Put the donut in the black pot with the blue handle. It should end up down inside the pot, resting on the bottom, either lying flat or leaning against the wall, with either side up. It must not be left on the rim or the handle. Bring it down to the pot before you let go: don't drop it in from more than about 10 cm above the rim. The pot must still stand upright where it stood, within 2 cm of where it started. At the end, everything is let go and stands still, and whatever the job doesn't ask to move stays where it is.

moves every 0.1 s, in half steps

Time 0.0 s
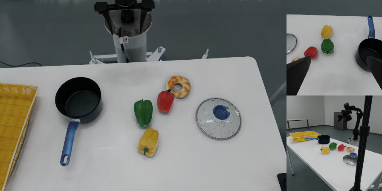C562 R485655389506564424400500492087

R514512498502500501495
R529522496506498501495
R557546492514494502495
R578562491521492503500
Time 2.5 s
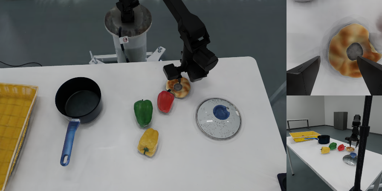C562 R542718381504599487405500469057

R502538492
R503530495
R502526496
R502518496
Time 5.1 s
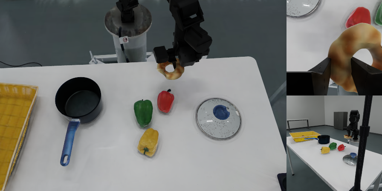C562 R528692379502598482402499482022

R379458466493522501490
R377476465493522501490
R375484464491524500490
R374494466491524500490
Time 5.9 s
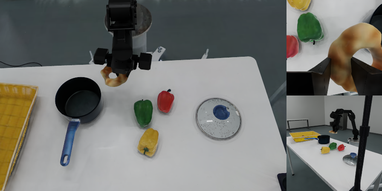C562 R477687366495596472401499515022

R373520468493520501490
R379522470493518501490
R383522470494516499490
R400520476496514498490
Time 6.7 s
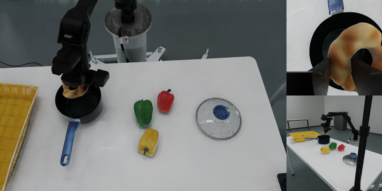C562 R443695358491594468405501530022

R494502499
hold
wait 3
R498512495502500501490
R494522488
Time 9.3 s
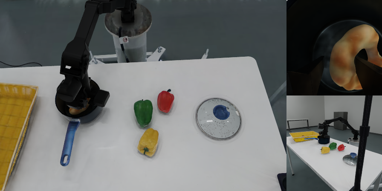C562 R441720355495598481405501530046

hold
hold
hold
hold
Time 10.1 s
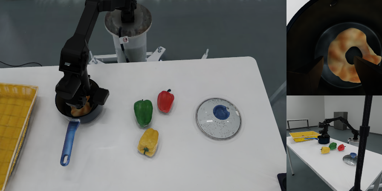C562 R441714354494598479405501530046

R501426503488500503500
R501418507487500505500
R503428512488502506500
R505438513489500504500
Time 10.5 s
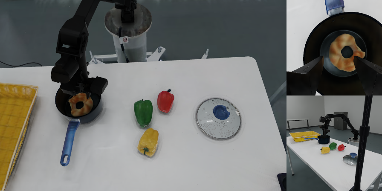C562 R442699355491595471405500530046

R505458513495500502500
R502472510
R502488505
R501496503
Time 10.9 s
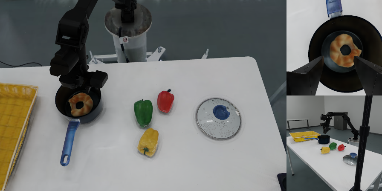C562 R442694357490595469405500530046

hold
hold
hold
hold
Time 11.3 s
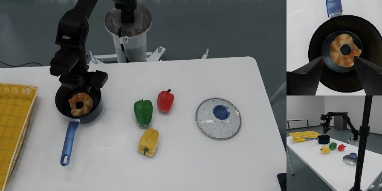C562 R442694357490595469405500530046

hold
hold
hold
hold
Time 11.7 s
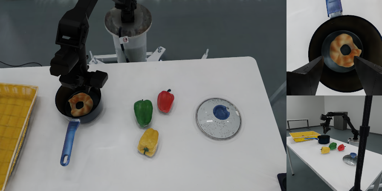C562 R442694357491595469405500530046

hold
hold
hold
hold
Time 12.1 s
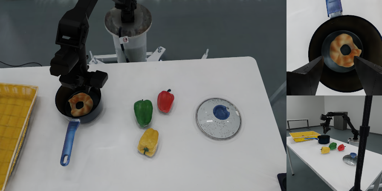C562 R442694357491595469405500530046

done
